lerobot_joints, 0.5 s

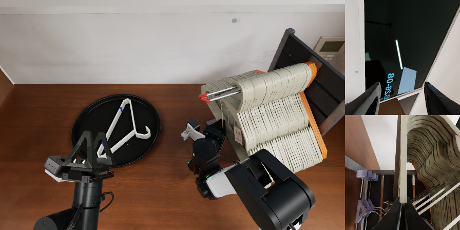R joints 33 112 40 73 61 -90, 423 -161 164, 87 -49 0, 0 -1 100, 5. L joints -32 37 10 60 -24 -85, 247 174 359, 87 -7 49, -46 22 86, 52. Camera -7 -7 779, 60 2 -80, 1 -100 -1
{"right_j1.pos": 32.7, "right_j2.pos": 111.9, "right_j3.pos": 39.6, "right_j4.pos": 72.7, "right_j5.pos": 61.4, "right_j6.pos": -90.0, "right_grip.pos": 6, "left_j1.pos": -32.4, "left_j2.pos": 37.1, "left_j3.pos": 10.5, "left_j4.pos": 59.7, "left_j5.pos": -24.4, "left_j6.pos": -85.0, "left_grip.pos": 55}

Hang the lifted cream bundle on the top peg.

{"right_j1.pos": 32.4, "right_j2.pos": 112.9, "right_j3.pos": 39.7, "right_j4.pos": 73.0, "right_j5.pos": 60.9, "right_j6.pos": -90.9, "right_grip.pos": 0, "left_j1.pos": -32.4, "left_j2.pos": 37.1, "left_j3.pos": 10.5, "left_j4.pos": 59.7, "left_j5.pos": -24.4, "left_j6.pos": -85.0, "left_grip.pos": 55}
